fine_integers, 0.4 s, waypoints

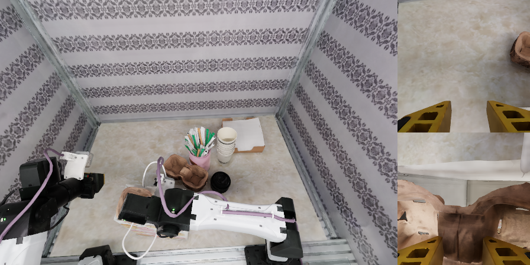R 126 105 246, 39 37 -85, -8 -90 -43, 29. L 222 296 297, 70 -10 -71, -14 -99 0, 30. Camera -65 -38 849, 63 -2 -77, -5 -100 -2
12640,10525,24564,-26666,2333,-5098,2935,22238,29634,29715,28500,-1925,11685,3046

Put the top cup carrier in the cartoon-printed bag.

13449,9893,24418,-27316,2696,-4553,2606,22222,29677,29697,28644,-2017,11581,3088
